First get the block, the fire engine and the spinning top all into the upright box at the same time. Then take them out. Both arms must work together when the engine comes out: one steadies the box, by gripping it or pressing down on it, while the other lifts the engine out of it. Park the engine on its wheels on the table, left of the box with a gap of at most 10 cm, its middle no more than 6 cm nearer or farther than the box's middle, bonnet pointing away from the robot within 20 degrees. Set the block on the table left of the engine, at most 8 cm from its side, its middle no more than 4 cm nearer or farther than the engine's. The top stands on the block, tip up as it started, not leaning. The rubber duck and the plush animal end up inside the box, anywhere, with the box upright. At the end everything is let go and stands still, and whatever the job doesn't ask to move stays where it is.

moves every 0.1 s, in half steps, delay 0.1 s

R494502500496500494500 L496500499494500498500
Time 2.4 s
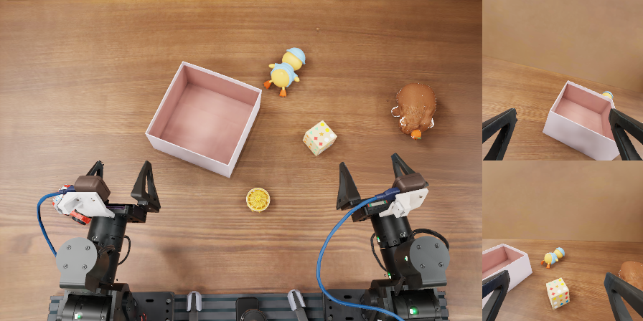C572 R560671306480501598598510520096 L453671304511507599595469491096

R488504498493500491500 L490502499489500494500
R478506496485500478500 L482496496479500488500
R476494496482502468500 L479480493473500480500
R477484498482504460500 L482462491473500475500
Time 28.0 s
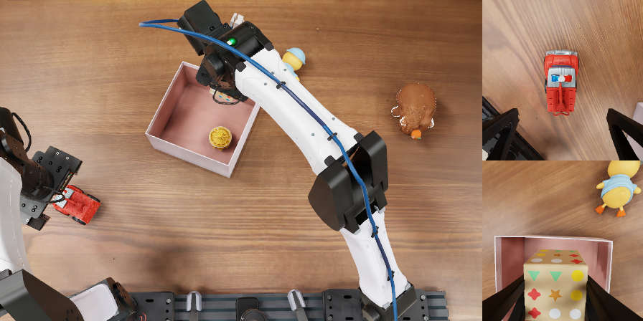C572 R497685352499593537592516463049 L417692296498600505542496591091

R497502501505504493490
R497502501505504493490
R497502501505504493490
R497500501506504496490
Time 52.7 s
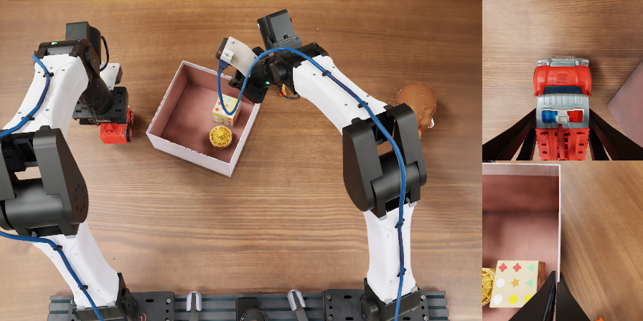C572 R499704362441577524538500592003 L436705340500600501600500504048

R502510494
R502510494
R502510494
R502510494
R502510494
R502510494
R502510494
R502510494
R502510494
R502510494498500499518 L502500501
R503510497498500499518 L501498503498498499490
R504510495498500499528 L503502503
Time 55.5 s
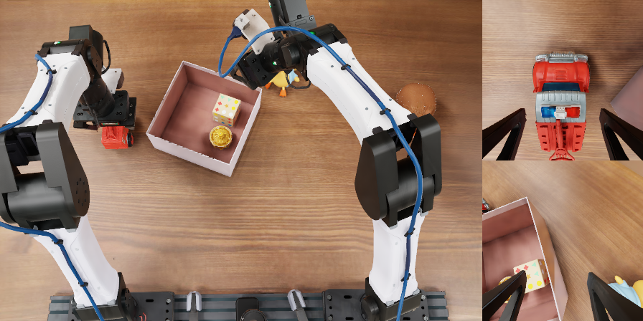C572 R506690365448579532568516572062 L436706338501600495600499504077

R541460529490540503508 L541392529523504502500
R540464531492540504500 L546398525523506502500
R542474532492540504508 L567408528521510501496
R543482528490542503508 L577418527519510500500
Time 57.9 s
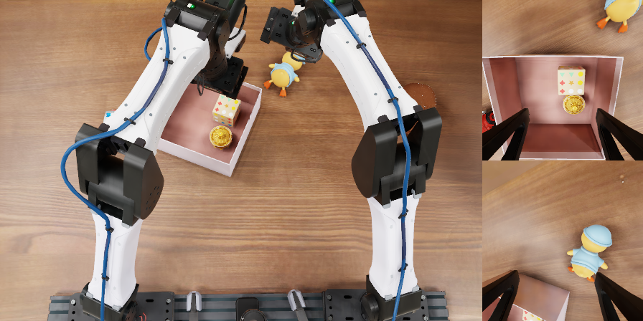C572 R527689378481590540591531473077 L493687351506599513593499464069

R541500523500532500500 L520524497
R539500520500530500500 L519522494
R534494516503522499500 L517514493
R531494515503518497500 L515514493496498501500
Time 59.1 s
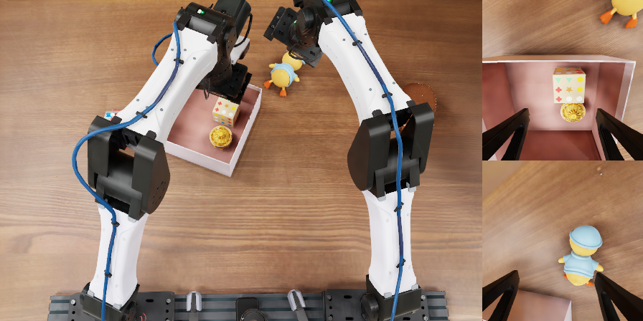C572 R530694380487592538586530458077 L495693351504599509593499464069

R523486512506506496500 L512498496
R524486511506506496500 L512498496
R524486511506506496500 L512498496
R524486511505506498500 L512498496
R524486511505506498500 L512498496
R524486511505506498500 L511498498
R524486511505506498500 L507498498
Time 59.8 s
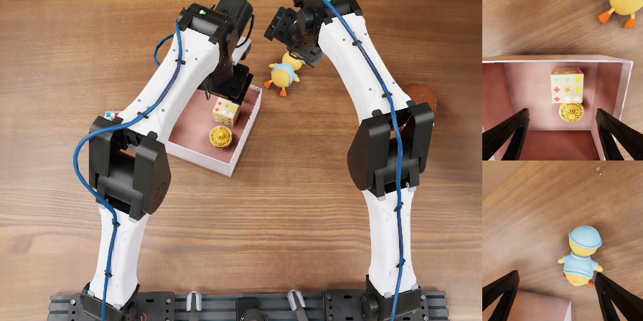C572 R530694380487592538586530458077 L496693351504599509593499464069

R524486511505506498500 L502498501
R520486509505506498500 L501496503
R513486507505504498500 L501496503
R503488503 L501496503
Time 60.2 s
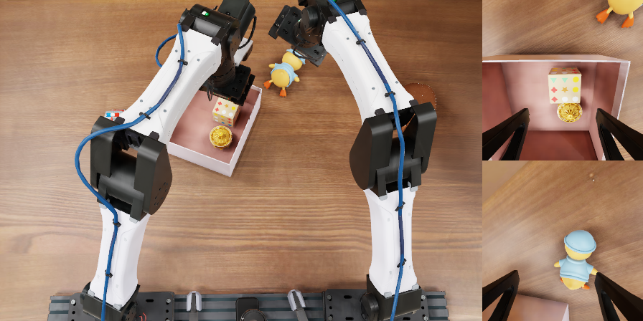C572 R533694381489592538585529456077 L496693351504599509593499464069

R499488502 L501494503
R500488500 L501494503
R500488500 L501494503
R500488500 L501494503
R500488500 L501494503
R500488500 L501494503
R498488499 L501494503
R498488499 L501494503
R500488500 L501494503
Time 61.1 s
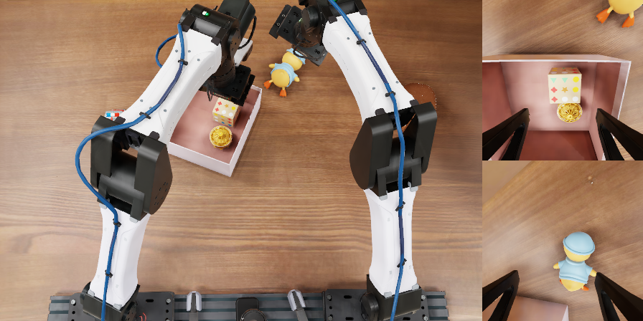C572 R533694381489591539585529456077 L496693351504600509593499464069

R500488500 L501496503
R498488499
R500488500
R500488500 L503508499498498499500
R498488499 L504518499
R498488499 L504548499493498502500
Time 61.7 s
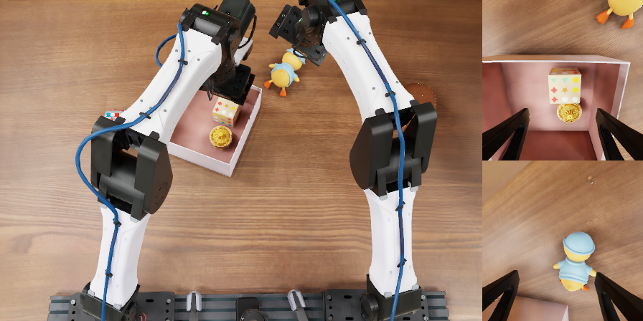C572 R533694381489591539585529456077 L496694351504600509594499465069

R498488499 L505574498488498504500
R498488499 L502592494483498507500
R498488499 L499598491483500507500
R498488499 L500574494488500504500
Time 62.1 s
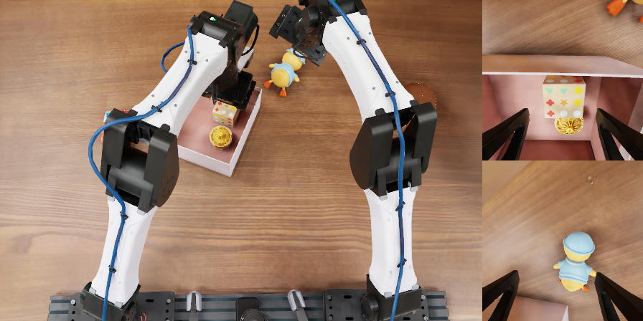C572 R533694381489591539585529456077 L497704351502600503594499466069

R498488499 L498554493490500503500
R498490499 L496536492493500502500
R500490500 L498528493
R498490499 L499518496497500501480
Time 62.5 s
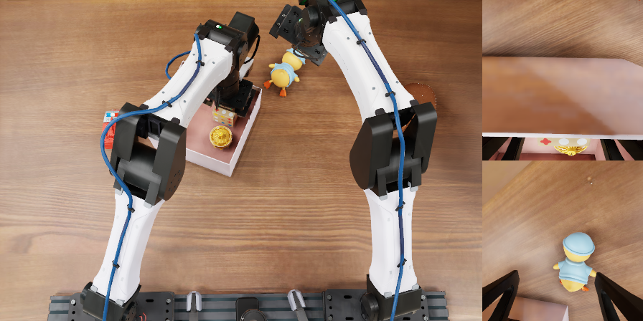C572 R533694381489591539585529455077 L497712351500600499594500466069

R499490497 L498516493496500501480
R499490497 L496516492496500501483
R499490497 L498514493497500501491
R499490497 L498512493497500501460
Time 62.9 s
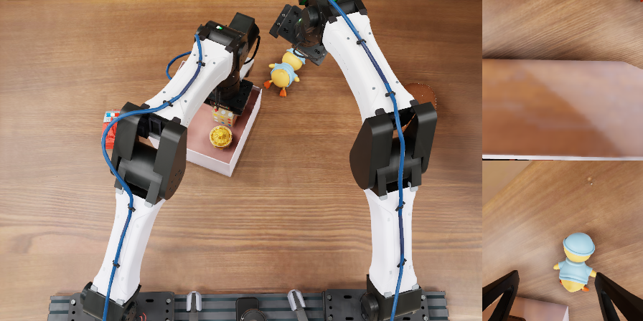C572 R533694381489591539585529455077 L497712351500600499594500466049

R499490497 L498512493497500501460
R499490497 L498502493498500499460
R499490497 L498490493500500500490
R499490497 L498450493508500496490
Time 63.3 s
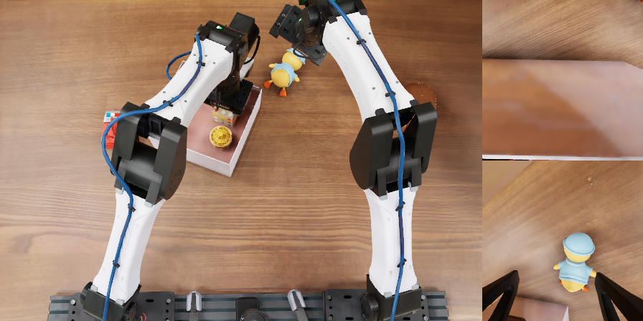C572 R533694381489591539585529455077 L497712351500600499594500466049

R499490497 L498412495513500492490
R501490498 L498366495520500490490
R501490498 L500326500528500487490
R501490498 L503358503526500488490
R501490498 L489370507526498488490
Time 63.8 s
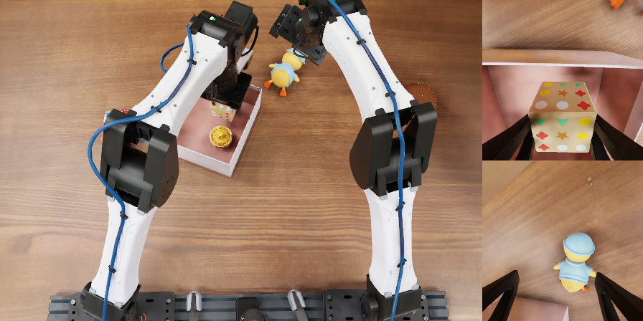C572 R533694381490591539585529455077 L496696350503600506594499466049

R499490497 L472382501522496491490
R499490497 L443406495517492493490
R501492498 L423422496515490495490
R501490498 L399446492509488499490
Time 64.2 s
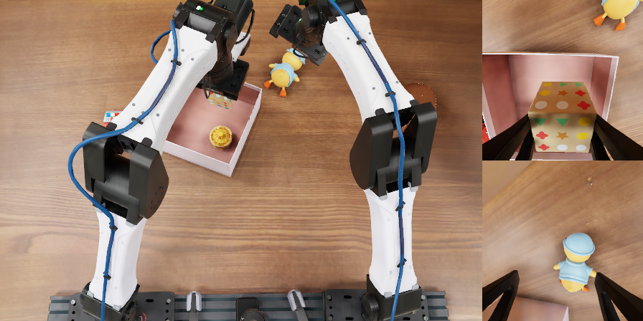C572 R533694381490591539585529455077 L492684349506599513595499469049

R501492498 L424468492504492499490
R501492498 L427480489504496501490
R501492498 L424480486504496501490
R501492498 L408474484504494501490
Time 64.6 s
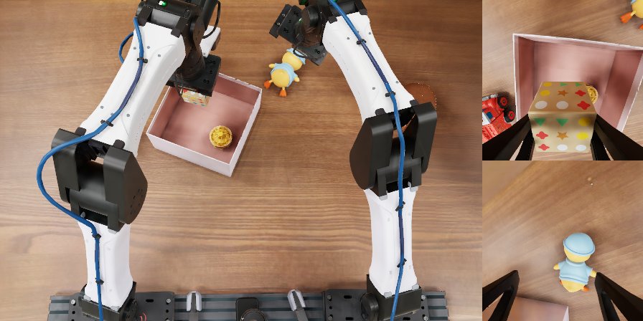C572 R533694381489591539585529455077 L480684348504599510597499475049

R499492497 L421468489506494500490
R499492497 L421470489508496501490
R501492498 L421474485508496501490
R501492498 L409476483506494502490
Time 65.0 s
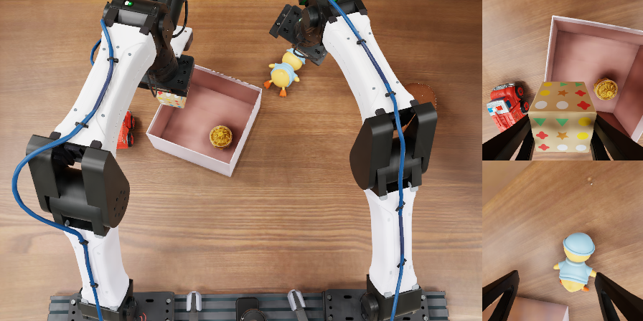C572 R533694381489591539585529455077 L468683347502599510598500481049

R500492500 L424476486506496500490
R500492500 L424478486506496500490
R500492500 L421482483506496502490
R500492500 L409484481506494502490
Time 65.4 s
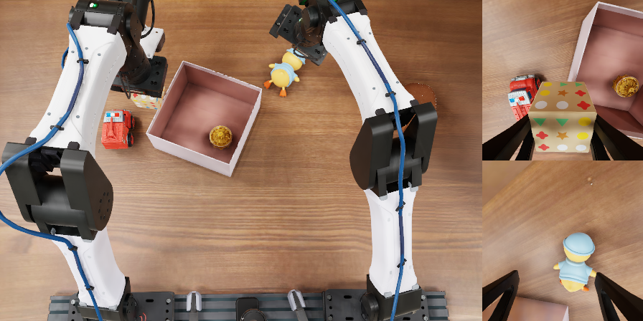C572 R533694381489591539585529455077 L455684346501600509599500487049

R500492500 L427482485508496503490
R500492500 L427482485508498503490
R498492499 L423484483506498502490
R498492499 L410488479506494502490
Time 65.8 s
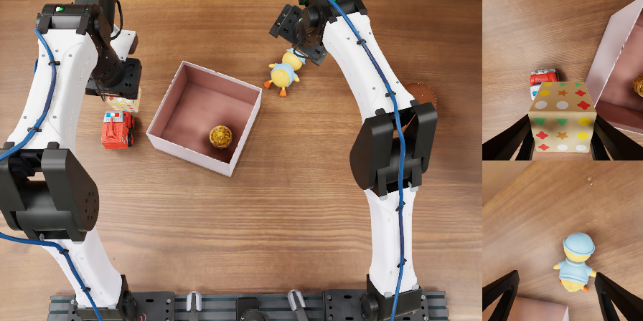C572 R533694381489591539585529455077 L445684345500600509600501492049

R500492500 L426486482506496502490
R500492500 L430492482506498502490
R500492500 L428496483506498502490
R500492500 L416502479503494503490
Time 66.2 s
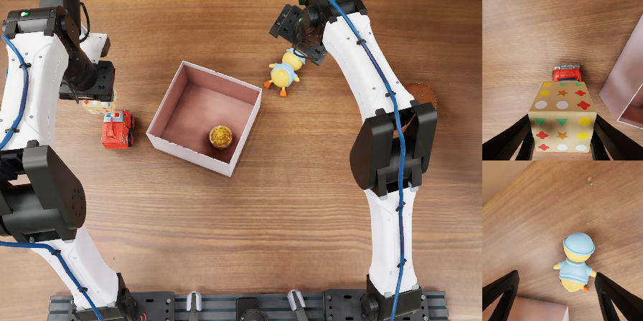C572 R533694381489591539585529455077 L432686344499600509600501497049

R500492500 L433498480
R500494500 L443516482499498502490
R500496500 L444538484497500501490
R500496500 L435556481494498500490
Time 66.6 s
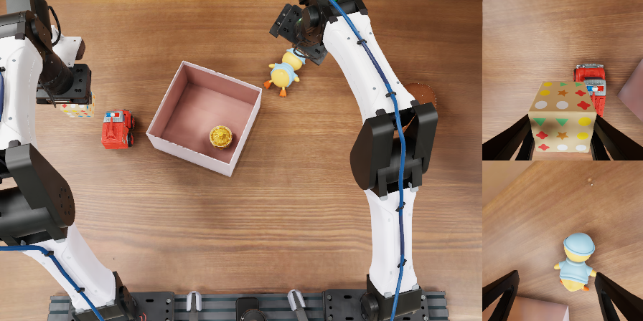C572 R533693381489591540585529455077 L421687343498599510600502503049

R500496500 L448552479492498499490
R500496500 L467558480491502497490
R500496500 L482556485492504497490
R500496500 L484556486491504497490
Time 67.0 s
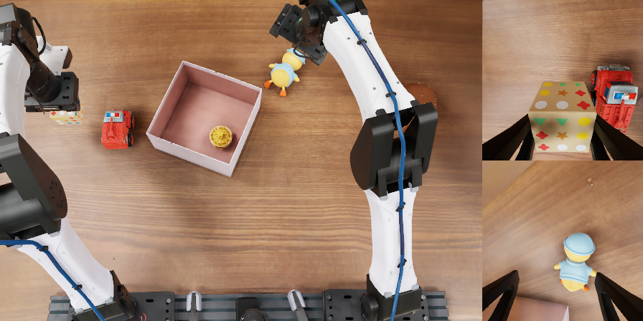C572 R533693381489591540585529455077 L414695342498600507600502505049

L485554482491502497490
L484546484492502497490
L488534485494502498490
L490528486
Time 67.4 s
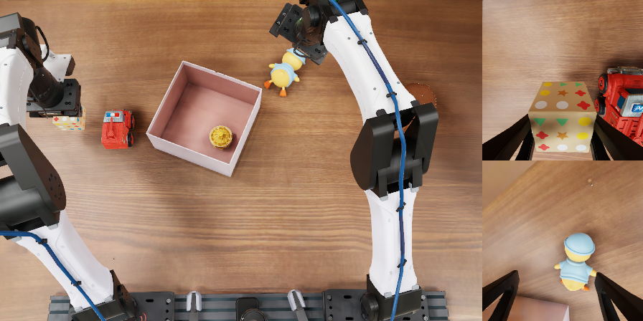C572 R533693381489591540585529456077 L413701342499600504600501505049

L493528485
L493530485494502498490
L493530483492502497490
L493530485494502498490
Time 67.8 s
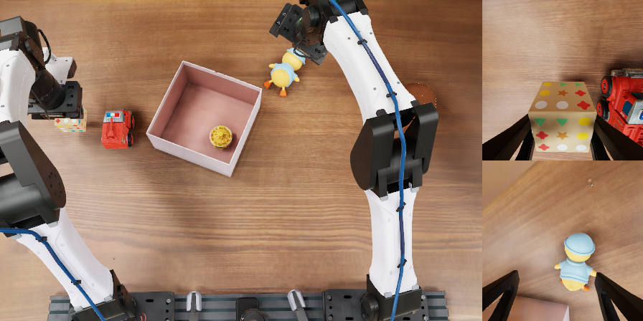C572 R533693381489591540585529456077 L413704342499600503600501505049

L492524487
L492518487
L493516485
L493514485
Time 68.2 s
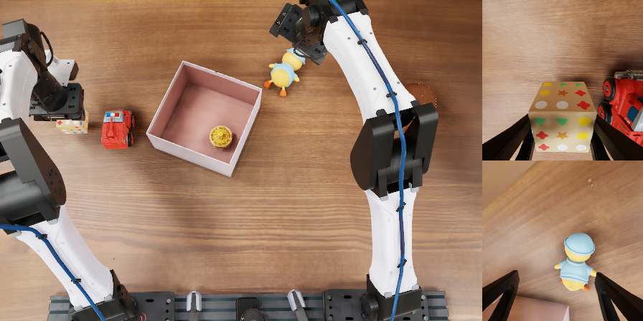C572 R533693381489591540585529456077 L413706342499600502600500505049

L493514485
L493514485
L493514485
L493514485
L493514485
L493512485
L494508487
L496502494
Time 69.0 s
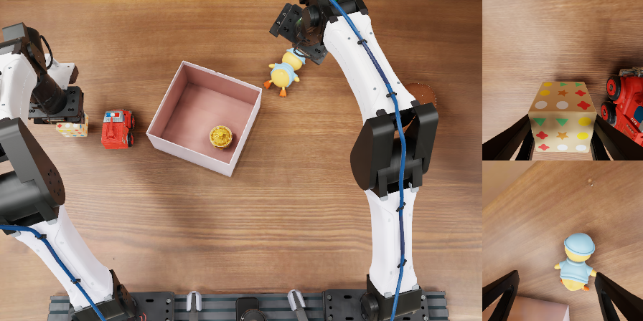C572 R533693381489591540585529456077 L412707341500600501600500505049

L499502496
hold
hold
hold
